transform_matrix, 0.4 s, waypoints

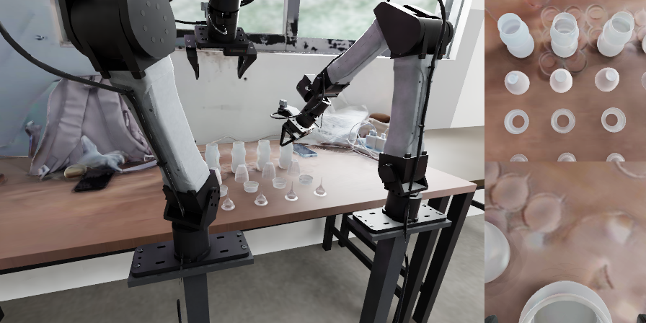R 398 -131 100, 48 35 -81, 59 -81 0, 63. L 218 138 327, 59 1 -81, 4 -100 1, 97. Camera -369 230 324, 91 -23 -34, -24 -97 0
right matrix: 0.652 0.588 0.479 0.398 0.476 -0.809 0.346 -0.131 0.590 0.002 -0.807 0.100; gripper: 0.063
left matrix: 0.806 0.035 0.591 0.218 0.034 -0.999 0.013 0.138 0.591 0.009 -0.807 0.327; gripper: 0.097

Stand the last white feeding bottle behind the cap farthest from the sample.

right matrix: 0.647 0.595 0.477 0.381 0.483 -0.804 0.346 -0.130 0.589 0.006 -0.808 0.165
left matrix: 0.805 0.040 0.592 0.218 0.037 -0.999 0.017 0.138 0.592 0.008 -0.806 0.327; gripper: 0.098
